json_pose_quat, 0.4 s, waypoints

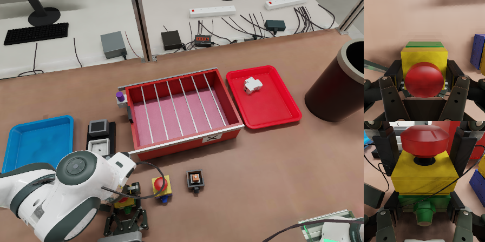R 276 170 21, 94 -3 -34, -4 -100 0, 63. L 285 170 68, 0 2 -100, -3 -100 -2, 63. Camera 143 -7 790, 47 -10 -88, -22 -98 -1
{"right": {"position": [0.276, 0.170, 0.021], "rotation": [0.010, 0.818, -0.015, 0.575], "gripper": 0.063}, "left": {"position": [0.285, 0.170, 0.068], "rotation": [0.009, -1.000, 0.015, -0.002], "gripper": 0.063}}

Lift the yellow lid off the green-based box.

{"right": {"position": [0.275, 0.168, 0.017], "rotation": [0.009, 0.820, -0.013, 0.572], "gripper": 0.023}, "left": {"position": [0.284, 0.168, 0.110], "rotation": [0.002, -1.000, 0.016, 0.001], "gripper": 0.023}}
